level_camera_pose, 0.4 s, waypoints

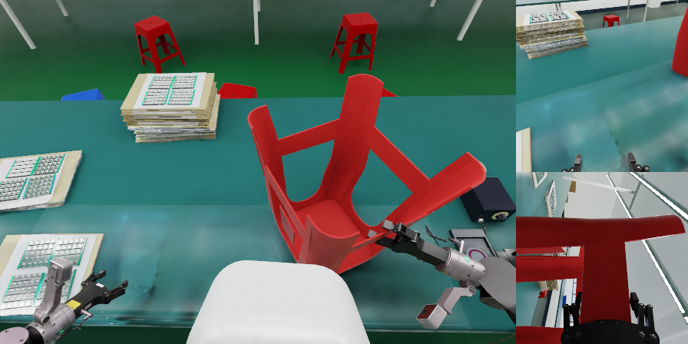R 254 594 304, -90 -18 41, 10 -97 -21, 70. L -429 797 274, 30 57 76, 93 1 -37, 71. Camera 941, -3 78 63, 100 3 0
R563648326410482541510403479070 L393699319530557576593501463071

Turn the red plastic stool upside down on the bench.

R569650324411482541510403479071
